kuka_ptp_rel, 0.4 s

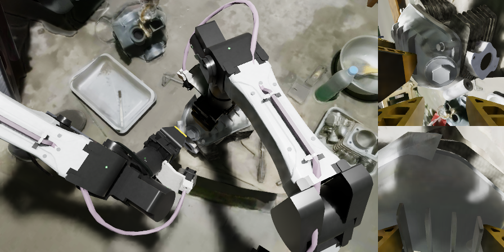R joints 55 129 118 -80 1 -22, 253 28 462, 0 -1 -100, 98 -22 0, 65. L joints -88 81 43 -34 -48 20, 134 67 470, 76 -19 -62, -62 8 -78, 36. Camera 39 -24 1064, 23 14 -96, 52 -85 0

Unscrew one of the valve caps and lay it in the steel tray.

R: PTP_REL {A1 0.10, A2 0.18, A3 0.35, A4 -0.17, A5 0.00, A6 0.10}
R: GRIP(24.2)
L: PTP_REL {A1 0.13, A2 0.33, A3 -0.25, A4 0.97, A5 0.00, A6 1.00}
L: GRIP(35.8)
